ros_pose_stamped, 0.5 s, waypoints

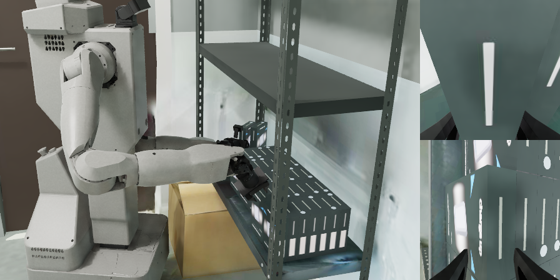R 608 -258 172, 35 51 -79, 79 29 54, 43. L 522 491 71, 42 88 -22, 90 -43 -1, 48. Camera 599 -1686 889, -11 93 -34, 99 11 0
right_pose: {position: {x: 0.6082, y: -0.2581, z: 0.1720}, orientation: {x: 0.496, y: 0.804, z: 0.326, w: 0.018}}
right_gripper: {position: 0.0432}
left_pose: {position: {x: 0.5218, y: 0.4912, z: 0.0713}, orientation: {x: -0.660, y: -0.416, z: -0.527, w: 0.337}}
left_gripper: {position: 0.0480}

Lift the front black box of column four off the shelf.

right_pose: {position: {x: 0.6028, y: -0.2533, z: 0.1493}, orientation: {x: 0.491, y: 0.807, z: 0.326, w: 0.011}}
right_gripper: {position: 0.0442}
left_pose: {position: {x: 0.5044, y: 0.4550, z: 0.0852}, orientation: {x: -0.655, y: -0.416, z: -0.533, w: 0.337}}
left_gripper: {position: 0.0520}
